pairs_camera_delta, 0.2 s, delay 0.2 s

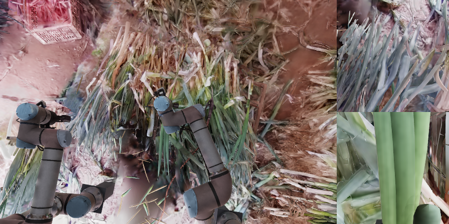R 4 -47 1371, 13 -2 99, -98 -15 12, 31. L -604 52 1228, 0 17 98, -100 9 -2, 88. Camera 1937, 0 -17 -99

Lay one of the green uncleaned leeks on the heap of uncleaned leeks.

R: position x=-66 y=-1 z=+79 rotation rx=+0.5 ry=+2.5 rz=+0.2 grip=-31 | L: position x=+0 y=+0 z=+0 rotation rx=+0.0 ry=+0.0 rz=+0.0 grip=-1
